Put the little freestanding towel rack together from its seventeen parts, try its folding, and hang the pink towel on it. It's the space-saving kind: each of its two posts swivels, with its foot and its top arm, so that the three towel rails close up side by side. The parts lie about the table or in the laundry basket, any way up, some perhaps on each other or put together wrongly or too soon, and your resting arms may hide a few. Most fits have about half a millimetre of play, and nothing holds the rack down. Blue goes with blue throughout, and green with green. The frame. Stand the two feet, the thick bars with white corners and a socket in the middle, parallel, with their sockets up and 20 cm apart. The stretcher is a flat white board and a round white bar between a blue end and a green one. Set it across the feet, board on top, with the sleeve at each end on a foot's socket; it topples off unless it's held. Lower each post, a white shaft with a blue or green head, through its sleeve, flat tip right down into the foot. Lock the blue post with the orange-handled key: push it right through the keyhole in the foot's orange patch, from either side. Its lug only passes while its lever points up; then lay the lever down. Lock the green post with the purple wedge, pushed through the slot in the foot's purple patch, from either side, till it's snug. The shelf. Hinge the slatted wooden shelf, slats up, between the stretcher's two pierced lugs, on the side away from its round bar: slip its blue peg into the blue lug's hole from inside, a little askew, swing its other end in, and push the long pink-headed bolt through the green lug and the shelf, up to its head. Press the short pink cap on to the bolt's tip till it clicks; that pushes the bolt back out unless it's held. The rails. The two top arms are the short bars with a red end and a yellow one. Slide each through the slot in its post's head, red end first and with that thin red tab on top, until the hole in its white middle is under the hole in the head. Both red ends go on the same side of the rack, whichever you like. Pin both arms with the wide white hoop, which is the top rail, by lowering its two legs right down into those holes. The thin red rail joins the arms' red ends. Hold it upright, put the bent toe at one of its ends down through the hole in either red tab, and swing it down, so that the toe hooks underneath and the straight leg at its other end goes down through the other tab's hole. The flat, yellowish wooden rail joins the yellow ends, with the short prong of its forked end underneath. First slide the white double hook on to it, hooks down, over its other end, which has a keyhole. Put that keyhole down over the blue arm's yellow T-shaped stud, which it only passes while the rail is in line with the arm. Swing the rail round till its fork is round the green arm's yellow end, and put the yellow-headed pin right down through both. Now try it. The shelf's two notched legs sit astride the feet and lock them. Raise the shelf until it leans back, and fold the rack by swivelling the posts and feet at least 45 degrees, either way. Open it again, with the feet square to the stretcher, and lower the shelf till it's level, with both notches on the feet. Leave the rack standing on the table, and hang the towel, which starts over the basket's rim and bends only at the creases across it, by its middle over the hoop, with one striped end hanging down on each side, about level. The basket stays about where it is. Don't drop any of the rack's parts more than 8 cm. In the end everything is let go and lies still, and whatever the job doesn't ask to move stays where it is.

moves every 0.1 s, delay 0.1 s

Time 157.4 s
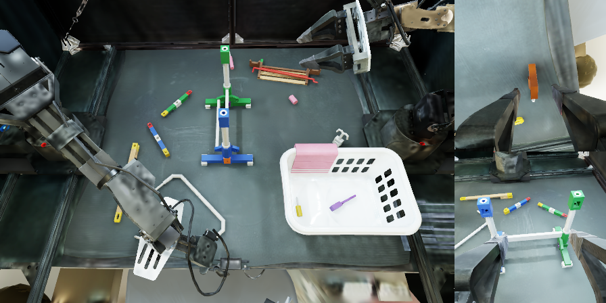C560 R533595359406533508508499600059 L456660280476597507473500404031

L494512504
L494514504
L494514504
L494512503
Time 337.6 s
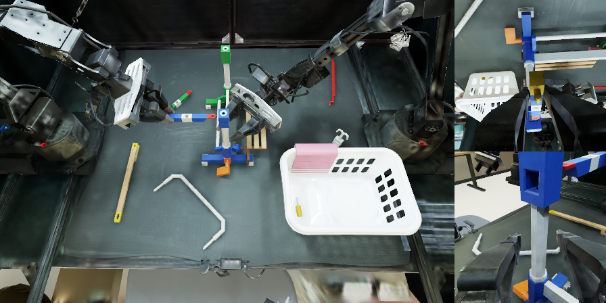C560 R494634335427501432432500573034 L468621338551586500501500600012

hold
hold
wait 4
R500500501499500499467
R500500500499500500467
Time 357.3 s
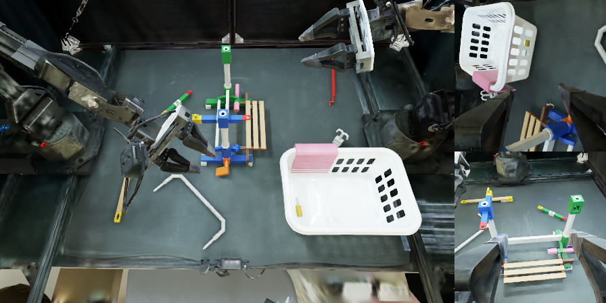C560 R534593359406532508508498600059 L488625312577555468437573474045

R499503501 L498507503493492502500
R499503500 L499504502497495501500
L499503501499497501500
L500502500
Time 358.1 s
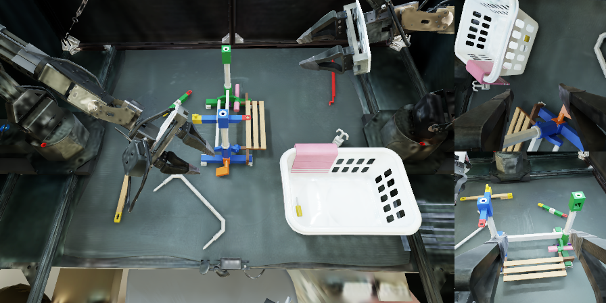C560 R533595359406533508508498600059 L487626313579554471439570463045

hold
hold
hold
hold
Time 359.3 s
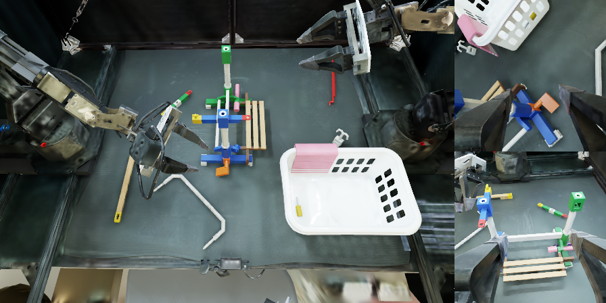C560 R533595359406533508508498600059 L484633319584552484453553429045

L489514519487481503500
L488514520488481502500
L487513521489480501500
L486514521489480501500
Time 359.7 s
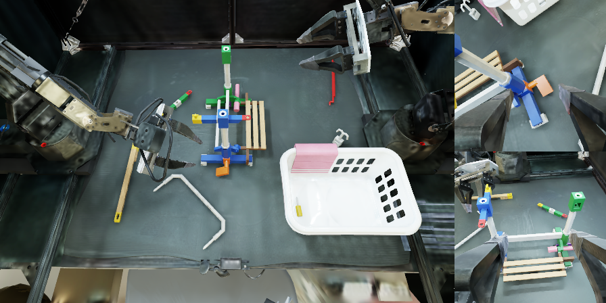C560 R533595359406533508508498600059 L480637326585553496471538412045

L485514523489479501500
L484515524490479501500
L482514526491479500500
L481515527492479500500
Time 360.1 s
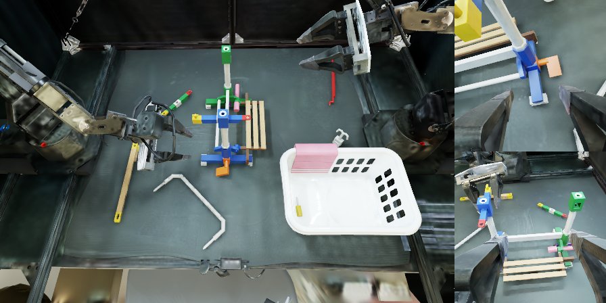C560 R533595359406533508508498600059 L475642334583554510496525403045

L479514528492479499500
L477513529493479499500
L475513530494479499500
L475512530494479498500
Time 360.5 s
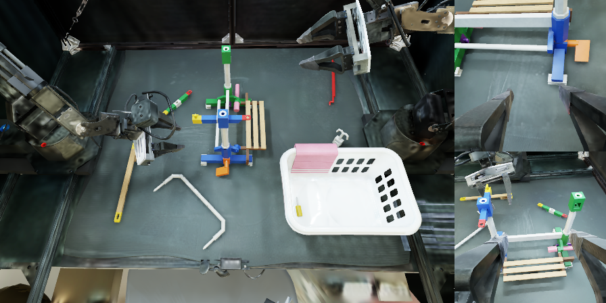C560 R533595359406533508508498600059 L468647343579555526522514404045

L473511530495478497500
L471511532496478498500
L470510532498479497500
L470509533498479497500
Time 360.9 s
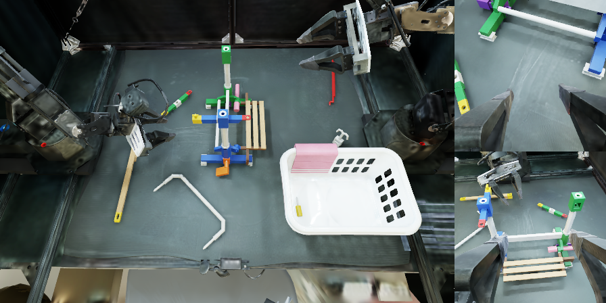C560 R533595359406533508508498600059 L458650354572555543549505413045

L478506522500486498500
L480505520501488498500
L480504519501488498500
L480504519501489498500
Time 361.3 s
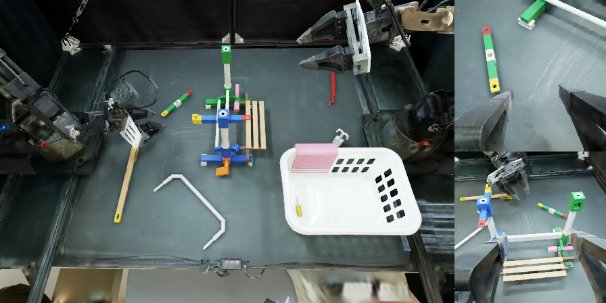C560 R533595359406533508508498600059 L451652362564553555565501424045

L483504516501491498500
L487506512502494499500
L490508510502496500500
L492509507502497500500
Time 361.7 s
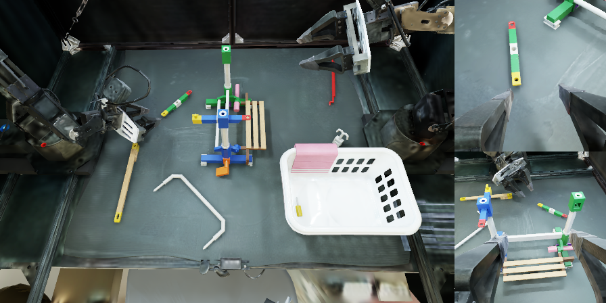C560 R533595359406533508508498600059 L446653366559551562573498432045

L493508507
L494508506502498500500
L493507506
L494507506502498501500
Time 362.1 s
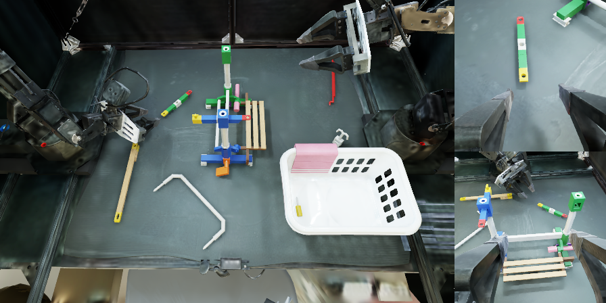C560 R533595359406533508508498600059 L444656368557550565576497435045

L495505505
L496503504
L497501503
L497501503
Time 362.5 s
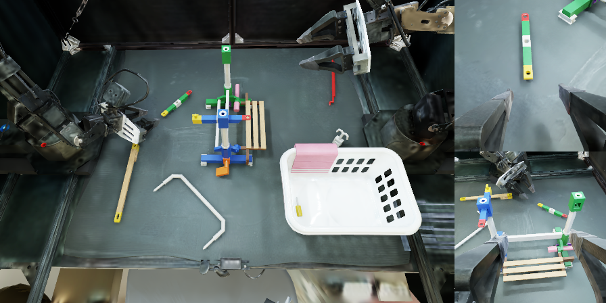C560 R533595359406533508508498600059 L443657368556550566577497436045

L497501503
L497501503
L498501502
hold
hold
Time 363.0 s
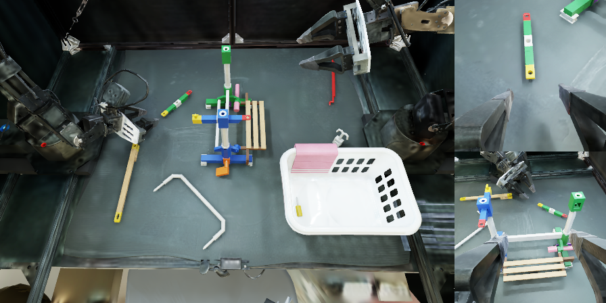C560 R533595359406533508508498600059 L443658369556550566577498436045

hold
hold
L508507510500501499489
L515513518500501499489
L512513519500500501494
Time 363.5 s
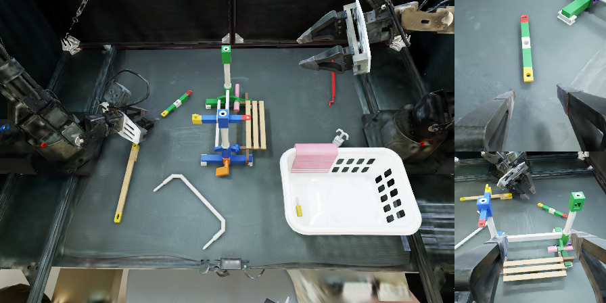C560 R533595359406533508508498600059 L445659370557549566576498435038

L512511516
L513511512
L513510512
L513507510
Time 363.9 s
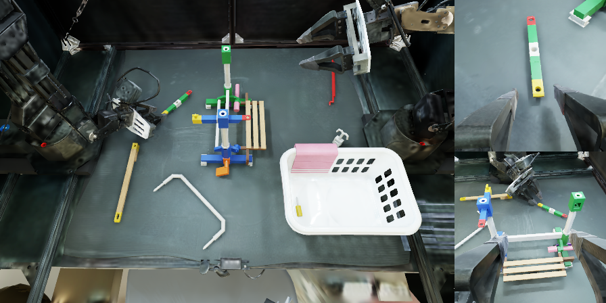C560 R533595359406533508508498600059 L447663377556550566576500435035

L511505507
L510504506
L509503506
L509502506
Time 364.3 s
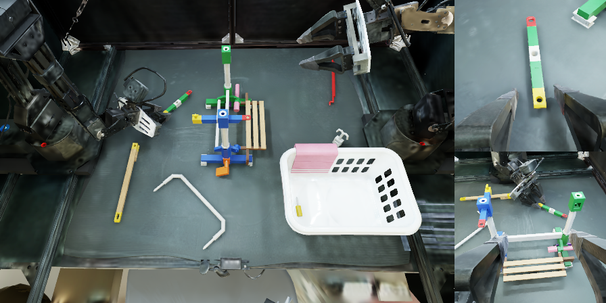C560 R533595359406533508508498600059 L450666379557550565576500435035

L509502506
L508502506
L506501504
L505499503
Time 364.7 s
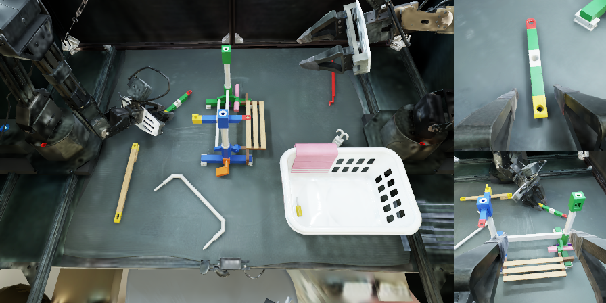C560 R533595359406533508508498600059 L452667381557550566576500435035

L503500502
L503500501
L503500501
L502500501
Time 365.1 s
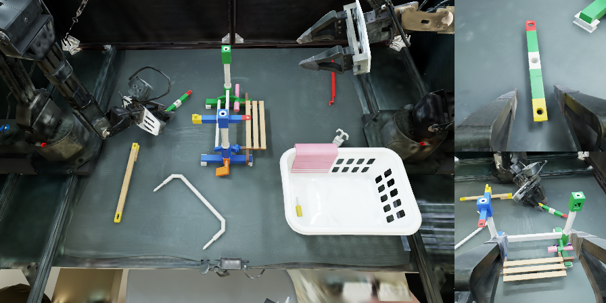C560 R533595359406533508508498600059 L452667382557550566576500435035

L502499501
hold
hold
hold
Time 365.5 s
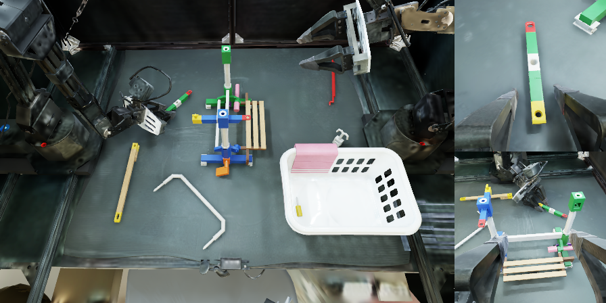C560 R533595359406533508508498600059 L453667382557550566576499435035

hold
L500499500501500499466
L500500500501500499466
L500499500501500499480
L500500499500500500490
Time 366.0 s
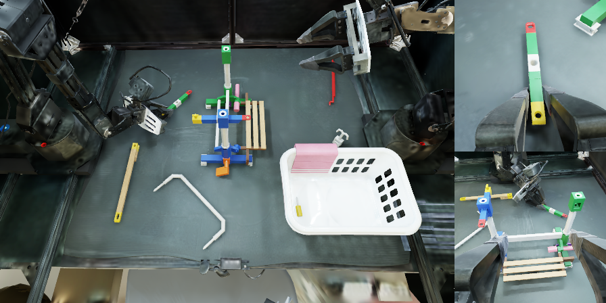C560 R533595359406533508508498600059 L453667382557549566576499435011

L500500500500500500490
L500500499500500500490
hold
R492510506500498492474 L500486500
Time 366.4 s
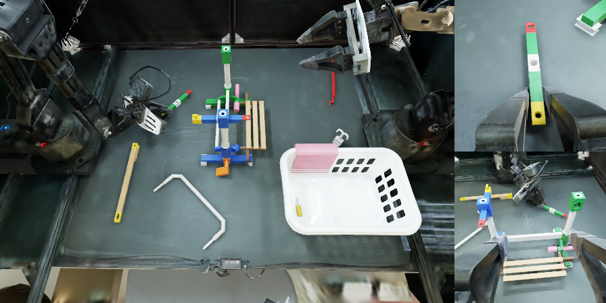C560 R533595359406533508508498600059 L453667382556549566577499436011

R485521511501496484474 L501473501501500500490
R479525517500494481485 L500462501
R478525519499492481500 L498460500498500501490
R485514513498495489500 L498474499
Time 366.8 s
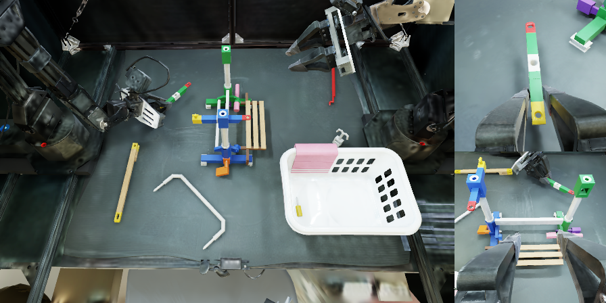C560 R529604362414551502500496600034 L453657382557548567576500435011

R484513513497493491500 L503491499492503504490
R480517515496488489500 L507503501489506510490
R478521522493485489500 L513503502486510510490
R477520524491484492500 L518500501485513508490
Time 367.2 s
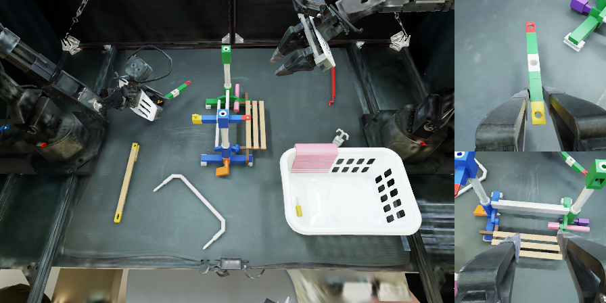C560 R522612366424564490487500599034 L453654382556559558572501431011

R485508516493490497500 L514497501490509504490
R485506516493489501500 L516490501492512501490
R482507517491485503500 L519485500492516500490
R481510524489484506500 L521477504493519497490
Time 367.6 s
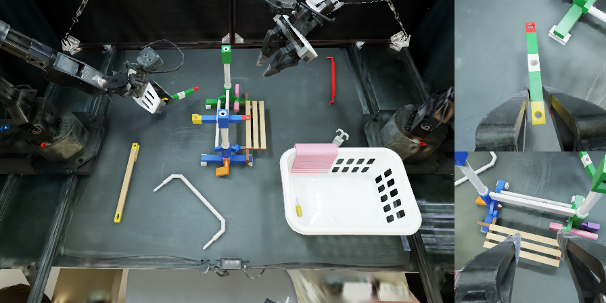C560 R516620372431567471470510595034 L457654382558570541561496421011

R482508525488484509500 L521471505494521494490
R484505523488486513500 L518464506498522492490
R485503522489487516500 L515460508500522490490
R487502521490488518500 L512456508502520488490
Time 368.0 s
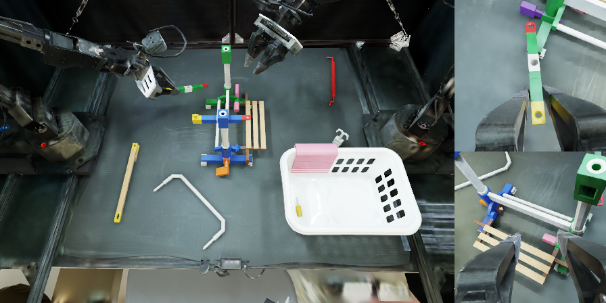C560 R511626380434555449451519585034 L463645383570569521538490408011

R488502519491489519500 L510454509504519488490
R489501516492491521500 L507454508507519488490
R490500513493493520500 L505456507508517488490
R493495510495496515500 L503467506506512491490
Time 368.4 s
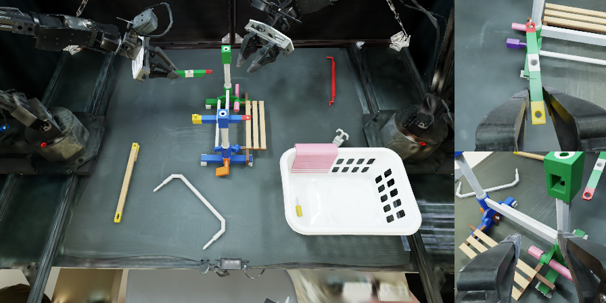C560 R507631386432534435436517575034 L464632385581559507514492401011

R494494509496498514500 L509473504505509492490
R495494508497498514500 L514476504505507493490
R496494509497499513500 L515478504504506494490
R497492508498499512500 L513482504503505495490
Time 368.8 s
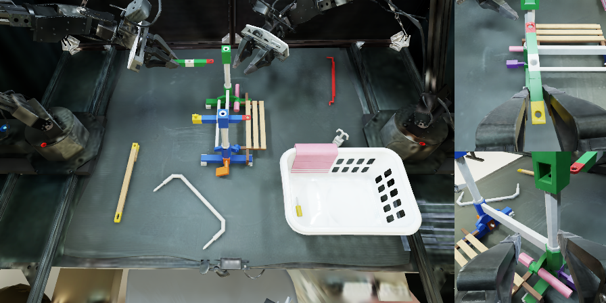C560 R504634388431520431432512572034 L466624386585552501503498400011

R498491507499500509500 L510485503502504496490
R499490507499500509500 L507489503501502497490
R499491508499500510500 L505492503
R499492509499500511500 L504493504
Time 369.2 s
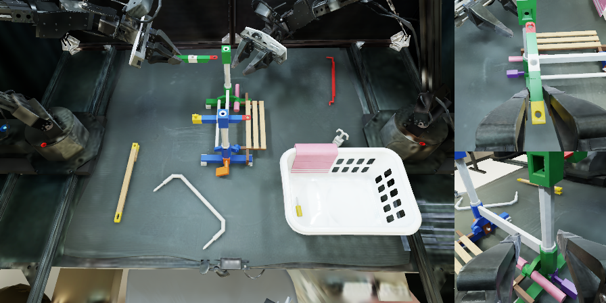C560 R504635389430512430430508571034 L468622386586550499499499400011

R499492510499501512500 L504493503
R499492510499501512500 L504494503
R499491507500501509500 L502496502
R500489505501500506500 L501497502
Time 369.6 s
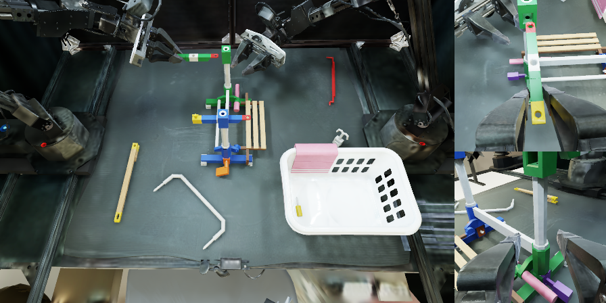C560 R503637391429503430430503571034 L469621387587549499499500400011

R500486504501500504500 L500498501
R501487504501500503500
R501487504501501503500
R501487504501501503500
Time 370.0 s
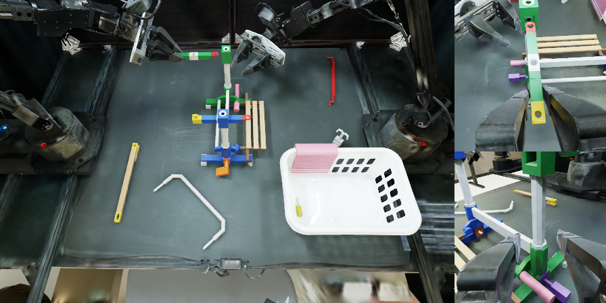C560 R503637392429501430430502571034 L469620387587549499499500400011

R500488503502500503500
R500490501
R500492500
R500495500
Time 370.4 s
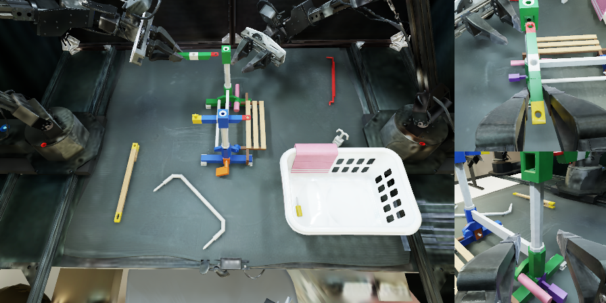C560 R503635392428500430430500572034 L469620387587549499499500400011

R500497500
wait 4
R494500494
R488500489500500499500
R485501486
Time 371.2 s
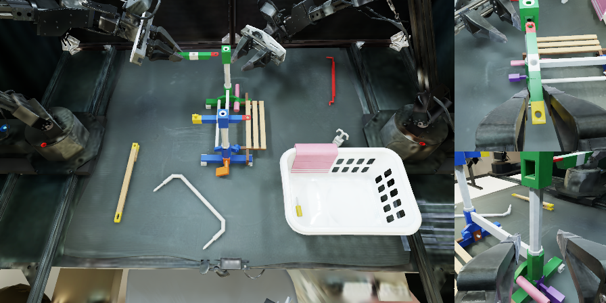C560 R502634393428500431431499572034 L469620387587549499499500400011

R485502483
R488501485
R492501490
R493501491
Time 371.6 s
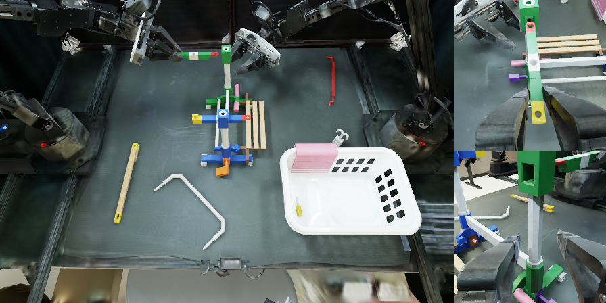C560 R498634389428501431431499572034 L469620387587549499499500400011

R493501491
R492501490
R492500489
R493501490
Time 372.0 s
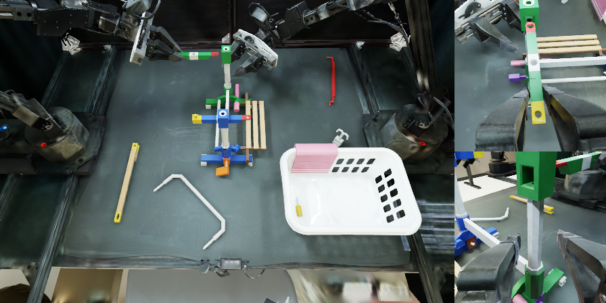C560 R497634388428501431431499572034 L469620387587549499499500400011

R495501491
R496501493
R498501494
R498501495
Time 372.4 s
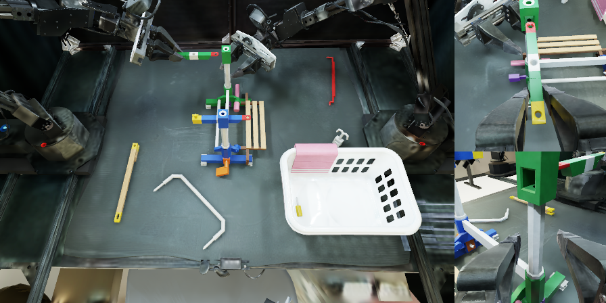C560 R495634386428501431431499572034 L469620387587549499499500400011

R498501495
R498501495
R498501495
R499501497
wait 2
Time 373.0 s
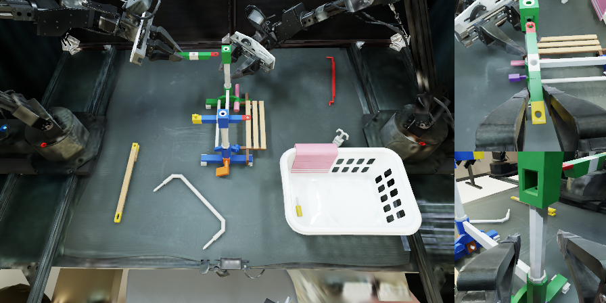C560 R495634385428501430430499572034 L469620387587549499499500400011

hold
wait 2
R501501499499500499466
R501501500499500499466
R500501500500500500481
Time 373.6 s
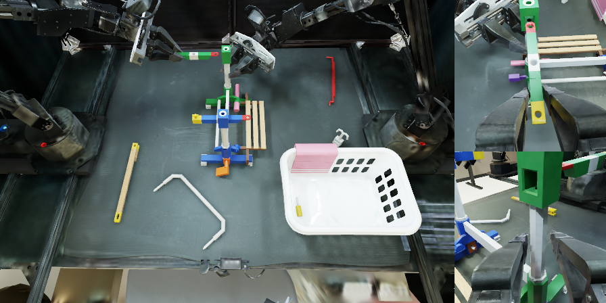C560 R495634385428501430430500572017 L469620387587549499499500400011

R500500501500500500487
R500501500500500500487
R500501500500500500487
R501500500
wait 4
L504501501
L507501502501501500490
L509501501
L510500500
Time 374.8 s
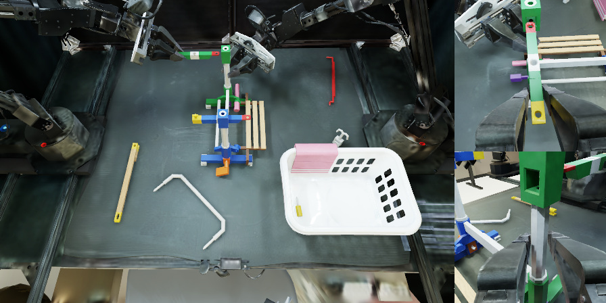C560 R495634385428501430430500572014 L470621388587549499499500400011

L511498499
L511499498
L513497498
L513498498
